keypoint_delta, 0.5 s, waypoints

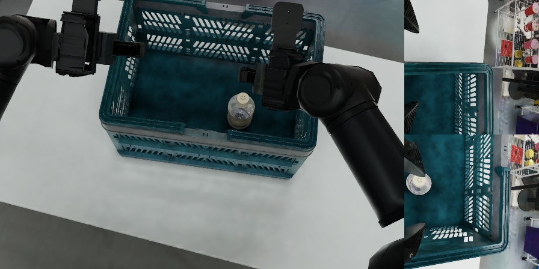R 141 894 442, 7 88 47, 99 -1 -13, 68. L -183 868 506, 8 85 52, 99 1 -15, 94. Camera 1153, 0 94 33, 100 0 0

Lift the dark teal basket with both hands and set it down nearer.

R560475488481495512522496505 L501500502
